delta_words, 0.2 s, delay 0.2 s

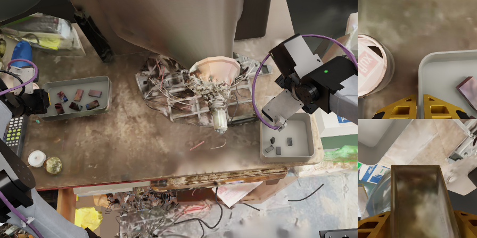R 181 715 376, 11 87 47, -69 -28 67, 51. L -523 791 439, 1 81 58, 100 -1 -1, 2. Camera 869, -14 91 40, 99 15 0

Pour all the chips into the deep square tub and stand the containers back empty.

R right 3 down 17 away 26 tipnear 22 cw 8 tipleft 27 close 40 L right 14 up 7 near 6 tipnear 1 cw 2 tipright 1 close 2
